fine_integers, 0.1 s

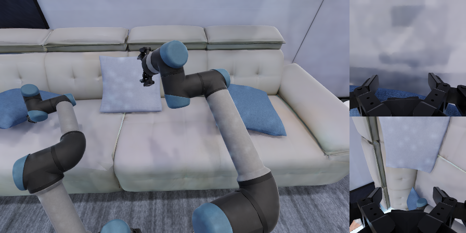R 475 122 492, 69 49 -53, -57 -7 -82, 85. L 643 847 82, 25 41 -88, -94 32 -12, 84. Camera -200 0 850, 73 -2 -69, -3 -100 0
47529,12233,49220,-17593,12470,-3969,8468,64255,84749,8231,-15908,21420,2489,8400

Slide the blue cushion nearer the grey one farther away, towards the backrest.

47530,12234,49235,-17596,12469,-3967,8476,64448,86620,8130,-15881,21399,2469,8414
